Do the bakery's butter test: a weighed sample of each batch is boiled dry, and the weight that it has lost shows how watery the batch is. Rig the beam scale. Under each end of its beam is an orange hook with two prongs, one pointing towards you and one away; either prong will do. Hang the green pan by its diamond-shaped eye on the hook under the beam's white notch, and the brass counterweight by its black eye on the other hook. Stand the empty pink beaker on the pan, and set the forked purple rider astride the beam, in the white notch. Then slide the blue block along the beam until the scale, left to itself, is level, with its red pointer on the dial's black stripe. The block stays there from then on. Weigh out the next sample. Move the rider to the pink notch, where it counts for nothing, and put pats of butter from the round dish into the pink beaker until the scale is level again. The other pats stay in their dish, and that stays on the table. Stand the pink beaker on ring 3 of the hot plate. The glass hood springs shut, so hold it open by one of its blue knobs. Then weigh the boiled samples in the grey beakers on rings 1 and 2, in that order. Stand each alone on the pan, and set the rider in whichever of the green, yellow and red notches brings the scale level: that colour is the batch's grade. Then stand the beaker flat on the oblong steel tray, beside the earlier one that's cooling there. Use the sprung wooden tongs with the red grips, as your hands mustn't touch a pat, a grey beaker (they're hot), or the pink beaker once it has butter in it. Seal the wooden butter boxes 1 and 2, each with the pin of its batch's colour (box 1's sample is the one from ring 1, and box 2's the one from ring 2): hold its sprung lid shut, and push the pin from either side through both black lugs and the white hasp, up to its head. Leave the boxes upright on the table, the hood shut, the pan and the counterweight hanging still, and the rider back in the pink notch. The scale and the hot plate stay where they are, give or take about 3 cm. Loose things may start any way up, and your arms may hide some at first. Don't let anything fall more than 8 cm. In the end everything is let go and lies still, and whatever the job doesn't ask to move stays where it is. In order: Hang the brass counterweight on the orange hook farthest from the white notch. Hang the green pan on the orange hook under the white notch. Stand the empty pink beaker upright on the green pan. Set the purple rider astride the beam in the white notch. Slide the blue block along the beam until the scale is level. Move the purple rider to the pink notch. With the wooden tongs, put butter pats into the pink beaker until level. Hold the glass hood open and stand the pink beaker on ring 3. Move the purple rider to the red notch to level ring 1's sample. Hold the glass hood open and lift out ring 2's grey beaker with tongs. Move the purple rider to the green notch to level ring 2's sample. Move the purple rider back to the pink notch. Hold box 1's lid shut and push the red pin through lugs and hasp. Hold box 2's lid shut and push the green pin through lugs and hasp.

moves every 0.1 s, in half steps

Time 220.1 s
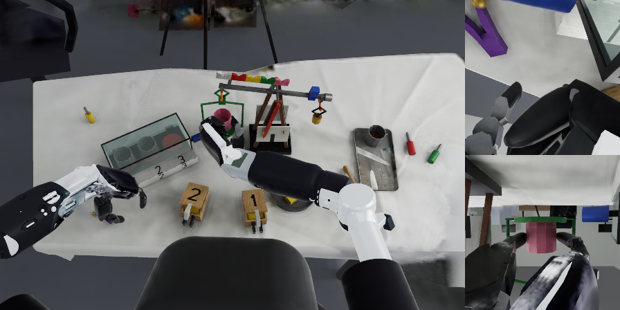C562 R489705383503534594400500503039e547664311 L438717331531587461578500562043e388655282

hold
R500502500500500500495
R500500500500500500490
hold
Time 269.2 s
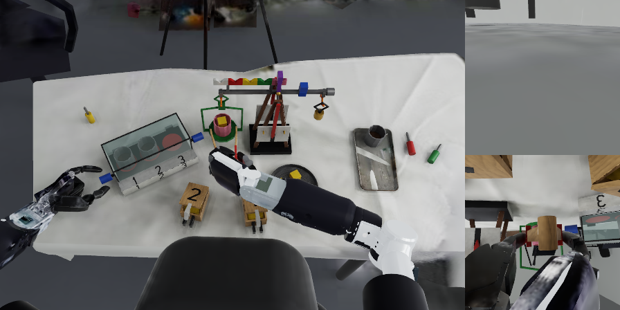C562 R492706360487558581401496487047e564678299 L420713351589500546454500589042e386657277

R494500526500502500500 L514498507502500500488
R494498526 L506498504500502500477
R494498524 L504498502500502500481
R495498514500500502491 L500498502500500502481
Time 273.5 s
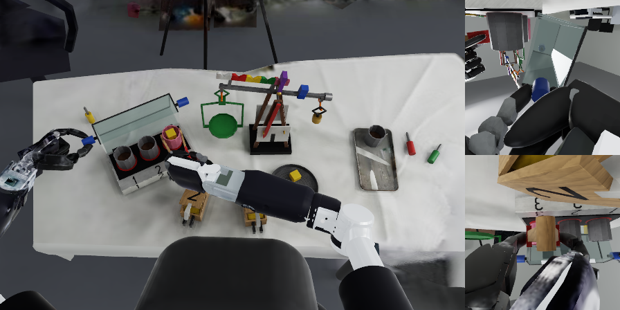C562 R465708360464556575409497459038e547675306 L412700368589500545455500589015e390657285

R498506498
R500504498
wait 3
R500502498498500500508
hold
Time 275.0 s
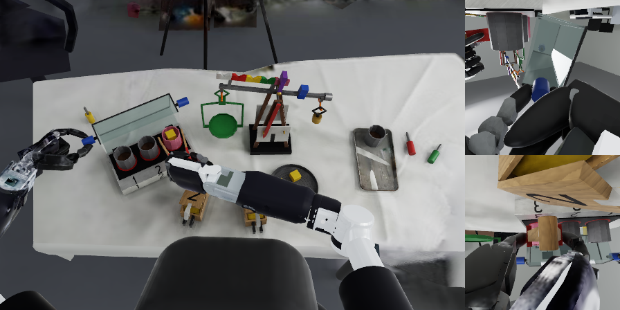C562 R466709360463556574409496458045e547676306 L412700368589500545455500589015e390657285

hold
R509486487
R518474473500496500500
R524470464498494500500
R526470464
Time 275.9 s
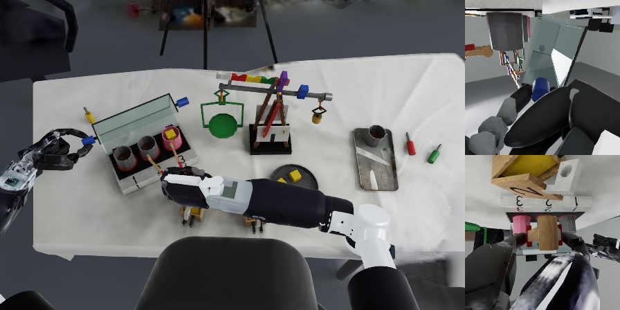C562 R462701344451558565418495443045e552674305 L412700368589500545455500589015e390657285

R429508462502476500500
R438518470502482500500
R450528477500488500500
R461532484500492500500
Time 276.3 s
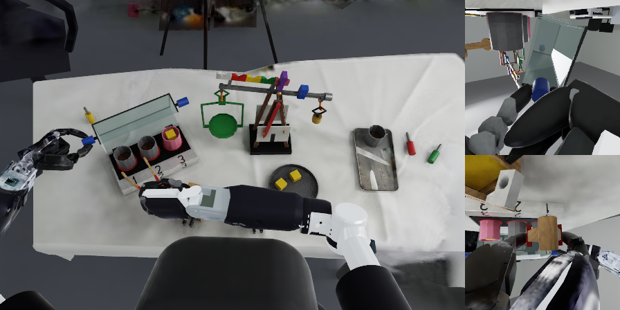C562 R451705339444558560425495434045e544675306 L412700368589500545455500589015e390657285

R479520491
R492506497
hold
hold
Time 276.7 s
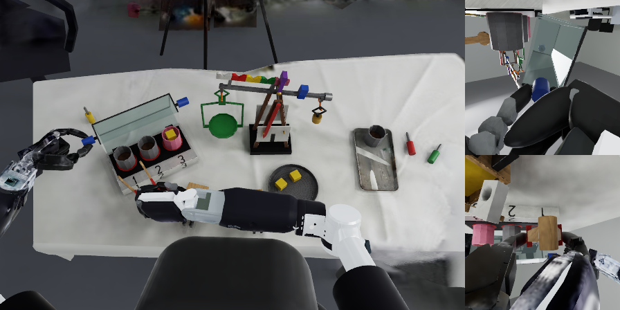C562 R449707338444558559425495434045e541675306 L412700368589500545455500589015e390657285

hold
R491502513
R486504527
R484502531
R484500529502500502500
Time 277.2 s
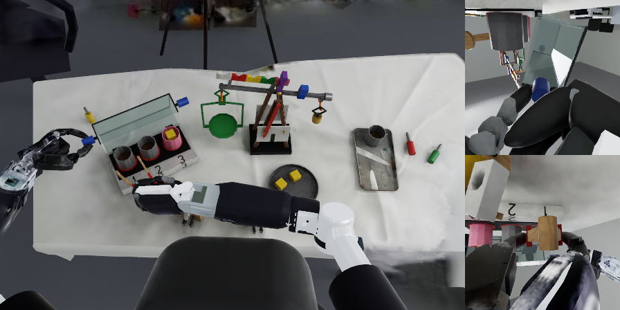C562 R447708343444558559426495433045e538674306 L412700368589500545455500589015e390657285

R484500527
R486500525
R486500525
R486500525
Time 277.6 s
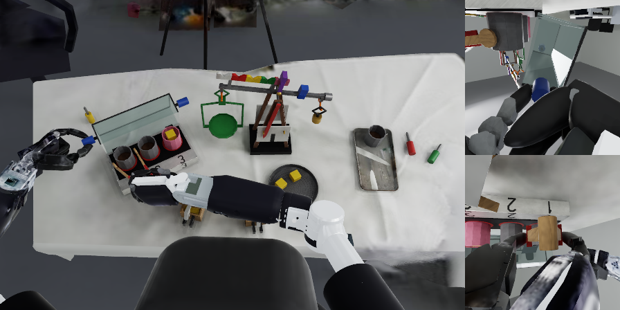C562 R445709348443558559426495433045e534673307 L412700368589500545455500589015e390657285

R489498515502502500493
R492496505502500500493
R496498500500500500474
R498498500500500500475
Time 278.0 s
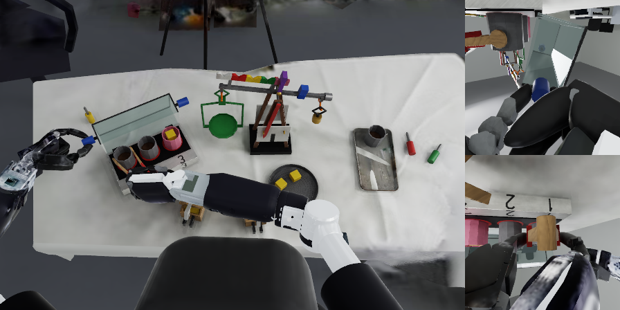C562 R443709350444557559426496433038e532672307 L412700368589500545455500589015e390657285

R498498500500500500468
R498498500500500500468
R498498500500500500468
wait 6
R506486494
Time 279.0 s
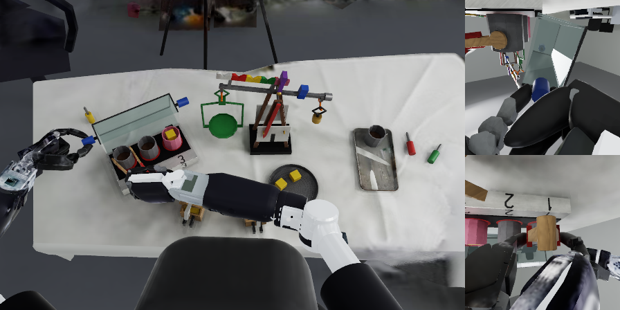C562 R443708349444558559426496433038e532672307 L412700368589500545455500589015e390657285

R511472487
R526476474
R538486462
R555484450498508500490
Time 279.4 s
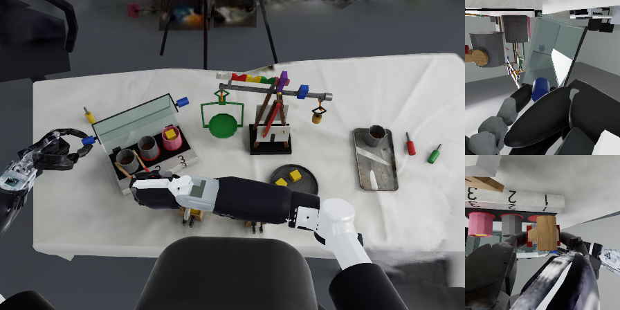C562 R448703343444557560425496434038e540673307 L412700368589500545455500589015e390657285

R565474446498516502490
R587464456498530504490 L507500486
R604458467496542504490 L514502473
R612470495498546502490 L520510461
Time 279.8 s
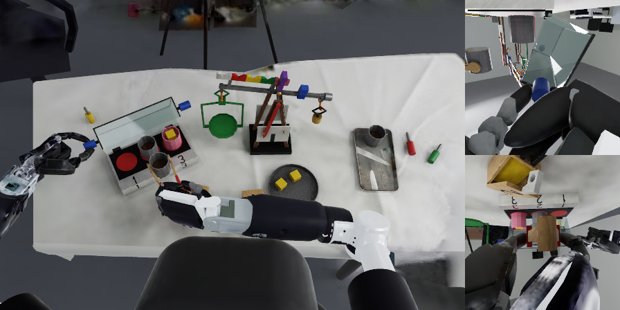C562 R464695335457557570413494451038e554677303 L414700366589500545455500589015e389656283

R615484519498548500490 L523516452
R609504545498544498490 L525528450
R596516560500538498490 L523536452
R574520555502530498490 L520542461
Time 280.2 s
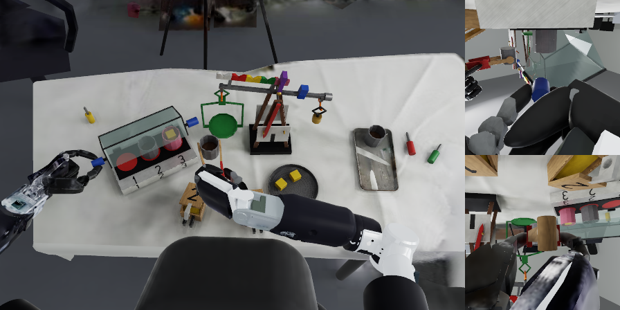C562 R485694343481557580402494480038e565679298 L418704357589500546454499589015e386654278

R553518545502522498490 L516548465
R528512524500512498490 L512542475
R510506507 L509534483
L503520492498502500504
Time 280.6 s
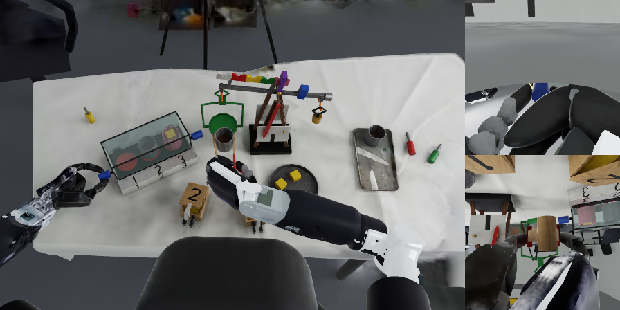C562 R491696349489556582401496490038e567679297 L421712352589500545455500589015e386657278

L502510496
L502504496500502500517
L502504496500500500517
L502504496498500500506
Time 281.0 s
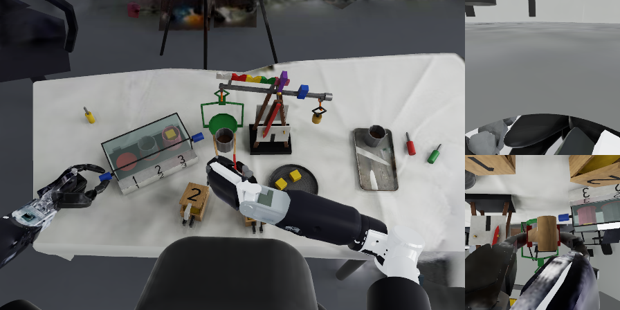C562 R492696349489557582401496490038e567679297 L421712352589499545455500589019e387658278

L500504498
hold
hold
L500502500500500502526
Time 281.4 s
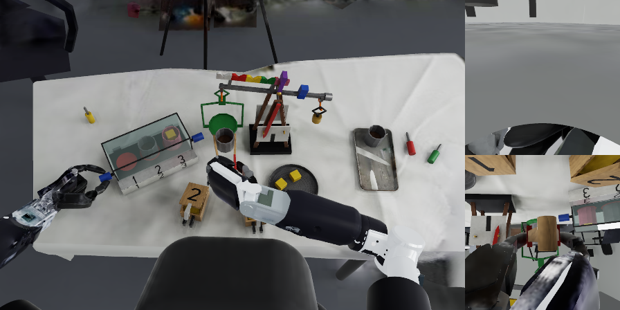C562 R492696349489557582401496490038e567679297 L421712352589500545455500589019e387658278

L500500500500500500526
L500500500500500500513
hold
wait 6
R499502514 L488494493
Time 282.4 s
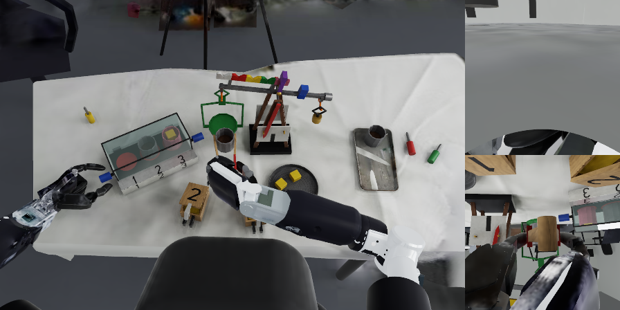C562 R492697349489557582401496490038e567679297 L421713351589500545455500589040e386657278

R498506530 L473488486
R494504536 L465486484
R492504535 L467486484
R492502535 L479492491
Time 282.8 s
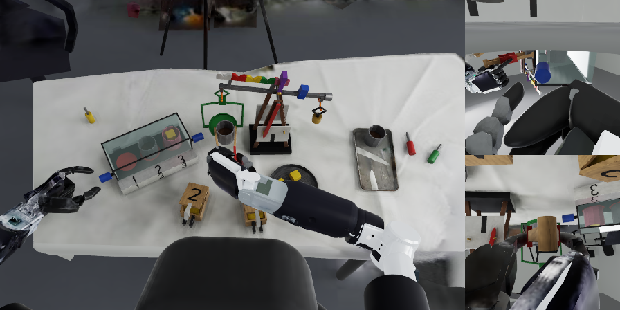C562 R492699356490557581401496490038e565678299 L415710348589500545455500589040e385655275

R494498536 L492496497
R494498536
R494498536
R494502528
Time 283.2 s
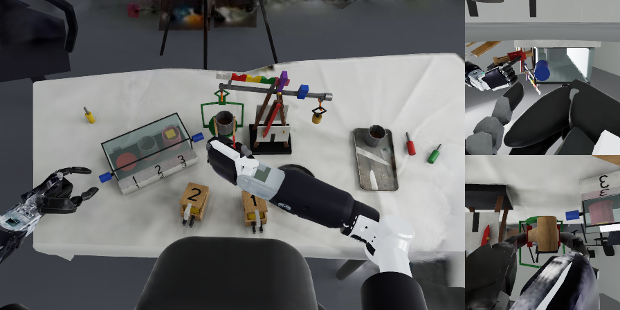C562 R491700363490557581401496490038e563677301 L414710348589501545455500589040e385654275

R493506520
R493510510
R494510502
R496510498
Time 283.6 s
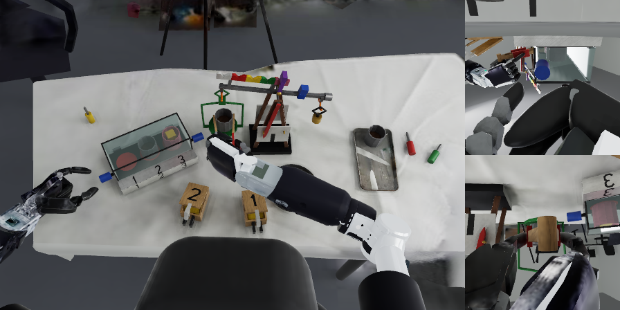C562 R491701366490557582401496491038e561676302 L414710348589500545455500589040e385654275

R496512498
R496508498
R496504498
hold
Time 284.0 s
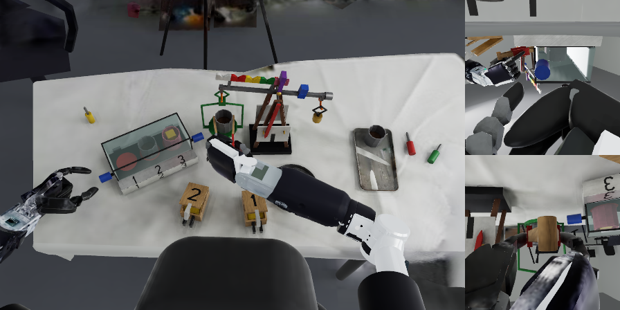C562 R491703366490557582401496491038e561677301 L414710348589500545455500589040e385654275

hold
hold
R498500498500498500507
hold
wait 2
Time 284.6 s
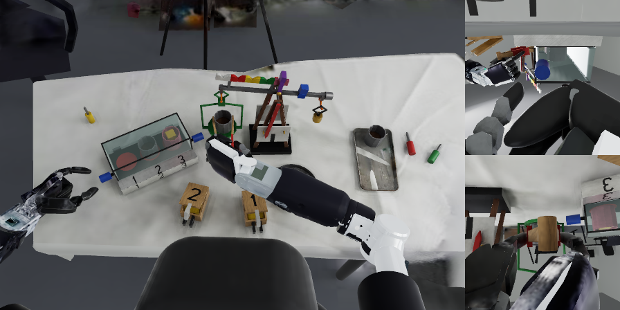C562 R491703366489557582401496490038e561677301 L414710348589500545455500589040e385654275

hold
R502500500500500500520
R504500500500500500520
R504500500500500500508
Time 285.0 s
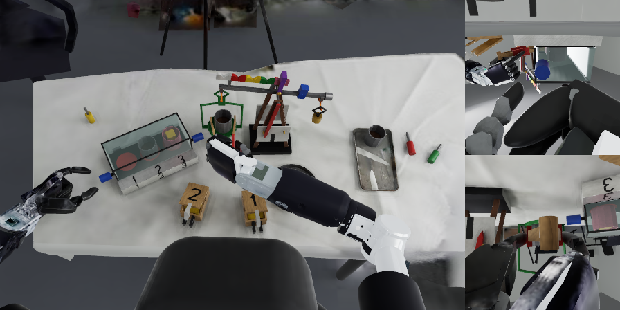C562 R491703365489557582401496490045e561677301 L414710348589500545455500589040e385654275

hold
hold
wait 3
R501498484 L516482499500502504500
R502494466 L532462496498504506500
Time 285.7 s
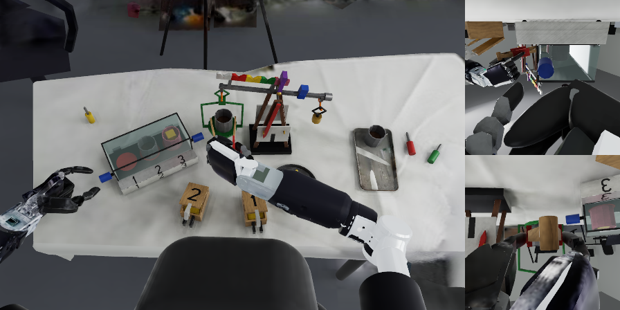C562 R491702363489556582401495490045e562677300 L416708348590502544456500590041e384652274

R503494458 L556434498499506512500
R505494458 L572420501497506516500
R505494460 L585410507499508516500
R503496460 L591410510499510518500
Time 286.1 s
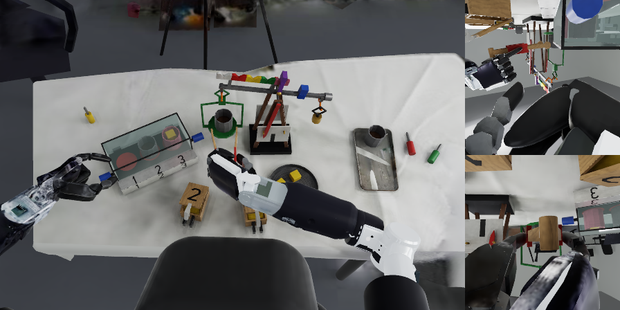C562 R492700355489556582401495490045e566679298 L432693348591514540460499592041e384644272

R502498476 L595412514497510518500
R501500492 L595414516499510518500
L599418520499510518500
L604424523497510518500
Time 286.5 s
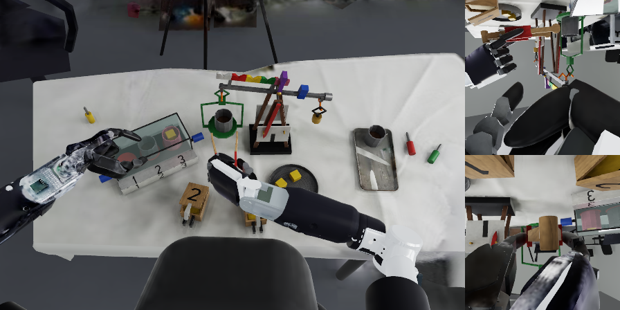C562 R492700352489556582401495490045e566679297 L451677351590529533466498594041e386641277

L608428527499512518505
L610432531499512518505e545512583
L611438539497512520505e562504592
L613446541495512520500
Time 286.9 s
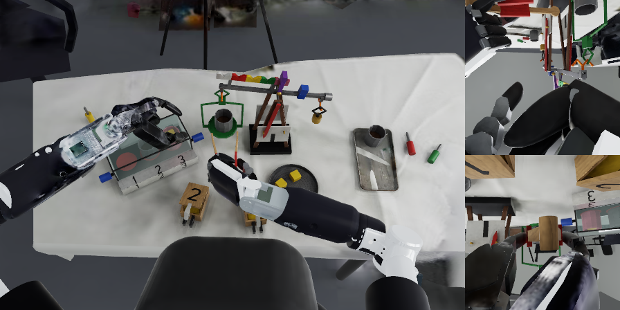C562 R492700352489557582401496490045e566679297 L470666357587542526473497596042e394642292

L613452547497512520500
L613458549497512520500
L614466553497510520500
L612472557497510522500e638438555
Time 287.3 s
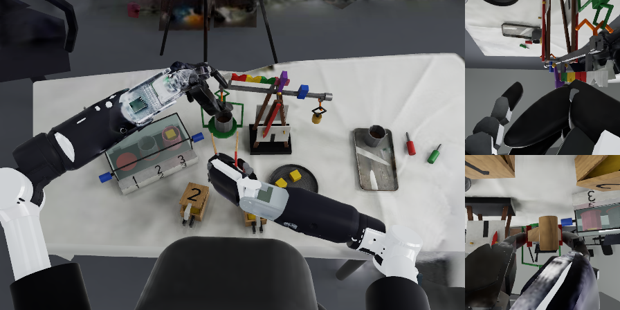C562 R492700352489557582401496490045e566679297 L495658369581557516481498598042e419635309

L606482559497510522500e649442539
L602482560499510520500
L581492549501506516500
L563500540501504514500
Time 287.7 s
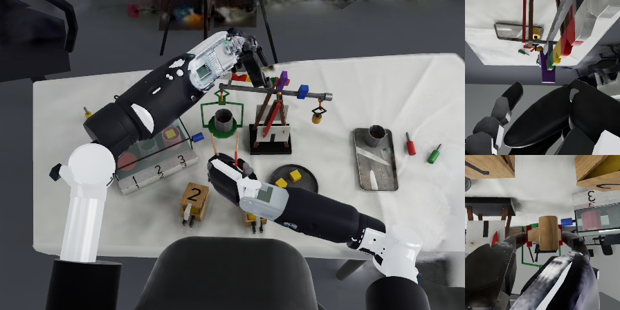C562 R492700352489557582401496490045e566679297 L513656380574566510488499599042e446629315

L531502522501502508500
L512500505
L500496504
L500498502
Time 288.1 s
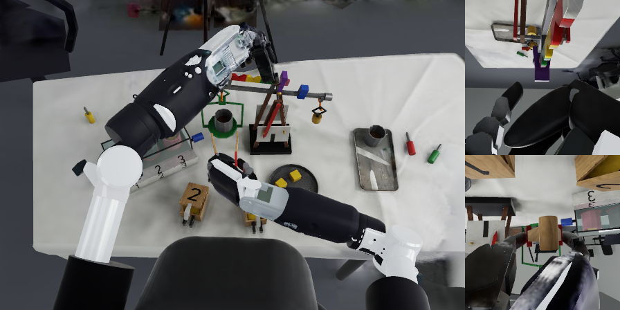C562 R492700352489557582401496490045e566679297 L516656382573568510488498599042e454630315

L500498500
hold
hold
hold
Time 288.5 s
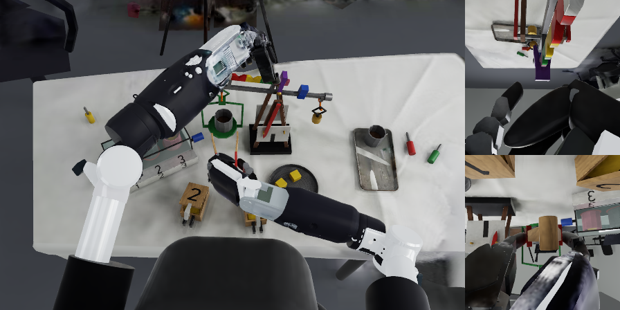C562 R492700352489557582401496490045e566679297 L516656381573568510489498599042e454630315

hold
L508512501500494498500
L516524503500488498500
L524530496498492498496
L524526496
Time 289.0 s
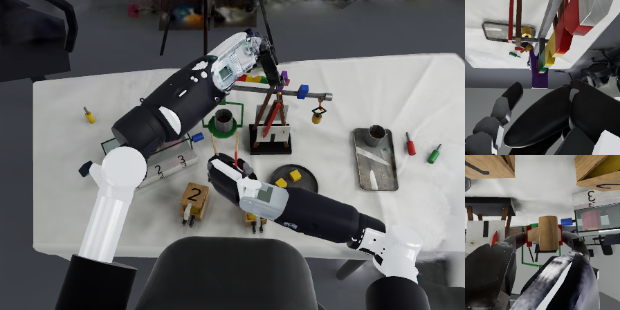C562 R492700352489557582401496490045e566679297 L519660382572568515482497598042e455632315

L520520499498500498490
L516516501498500498491
L508510501500500498477
L504506500500500500481
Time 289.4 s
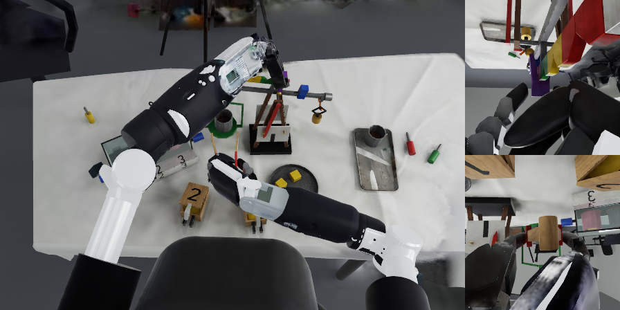C562 R492700352489557582401496490046e566679297 L521662383572567515482497598024e458634315

L502502498498500500482e504492498
L502502498498500498488e504492498
L502502498500502500491
L502502498500502500491
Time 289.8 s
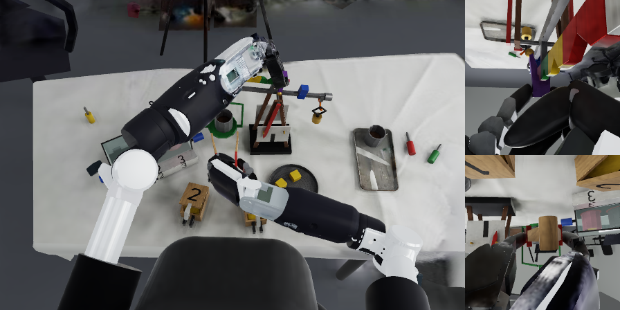C562 R492700352489557582401496490046e566679297 L521662383573567515482498598015e458633315

L502502498500500500491
hold
hold
hold
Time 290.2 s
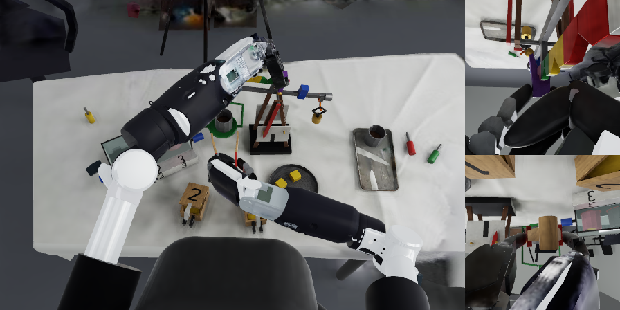C562 R492700352489557582401496490046e566679297 L521662383573567515481498598015e458633315

hold
L500482500500508498491
L500462502500514498491
L478454503502508498491
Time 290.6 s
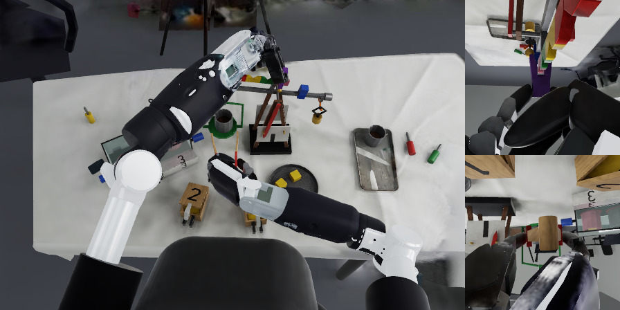C562 R492700352489557582401496490046e566679297 L520658382574566510488499599015e458632314

L458460503
L432470504
L420478501
L444500504
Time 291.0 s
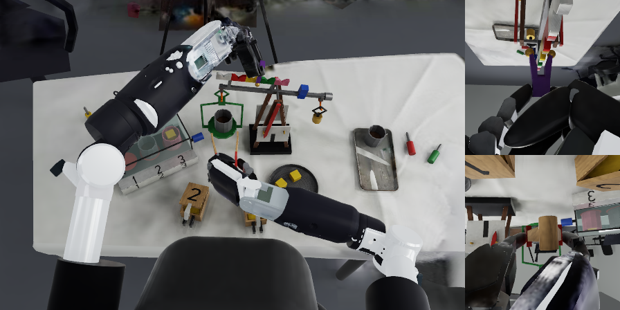C562 R492700352489557582401496490046e566679297 L508654382574566510488498599015e448627314

L476520504
L496530500
L496524502
L496520500
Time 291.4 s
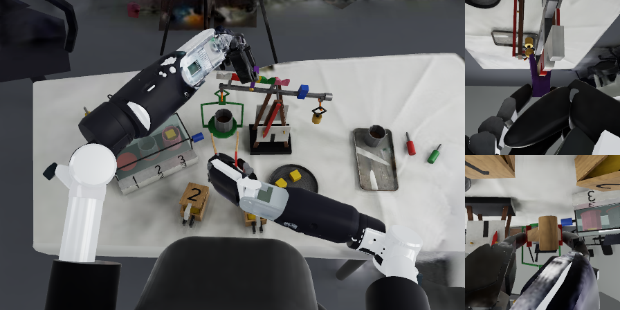C562 R492700352489557582401496490046e566679297 L506659383574566510488498599015e445629315

L492518501e494496498
L492510501e498492496
L494506500
L500500500502502500514
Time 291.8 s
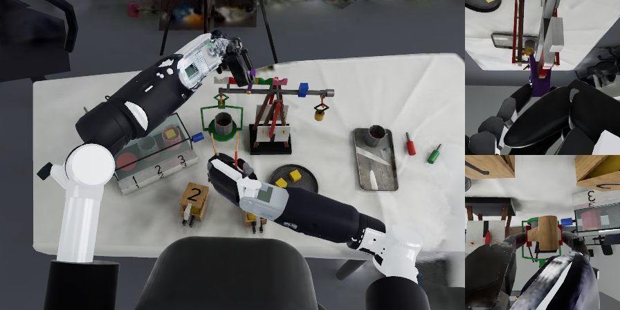C562 R492700352489557582401496490046e566679297 L505661383575566510488498599015e444628315

L500500500502500500514
L500500500500500500508
hold
hold
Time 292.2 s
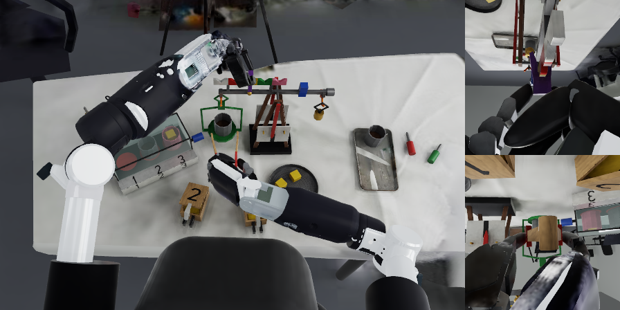C562 R492700352489557582401496490046e566679297 L505661383575566510488498599017e444628315

hold
L500498500500500500524
L500500500500500500524
L500500500500500500513
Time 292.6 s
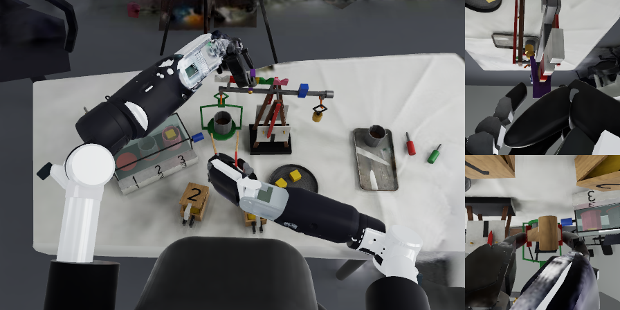C562 R492700352489557582401496490046e566679297 L505661383575566510488498599035e444628314

L500500500500500500505
hold
hold
hold
